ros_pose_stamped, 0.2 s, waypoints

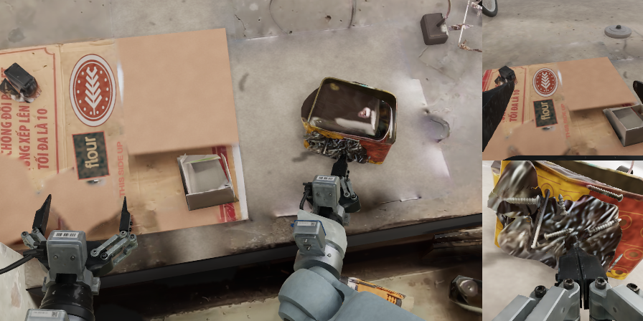R 514 -194 32, 87 -41 -27, -30 -88 37, 2. L 418 223 263, 95 -13 -28, -15 -99 -4, 101. Camera 108 53 1078, 38 -5 -92, -14 -99 0
right_pose: {position: {x: 0.5142, y: -0.1941, z: 0.0323}, orientation: {x: 0.796, y: -0.020, z: 0.553, w: 0.245}}
right_gripper: {position: 0.0022}
left_pose: {position: {x: 0.4177, y: 0.2231, z: 0.2629}, orientation: {x: 0.795, y: -0.071, z: 0.601, w: 0.028}}
left_gripper: {position: 0.1014}

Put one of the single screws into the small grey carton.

right_pose: {position: {x: 0.5034, y: -0.1849, z: 0.0361}, orientation: {x: 0.796, y: -0.021, z: 0.552, w: 0.245}}
right_gripper: {position: 0.0000}
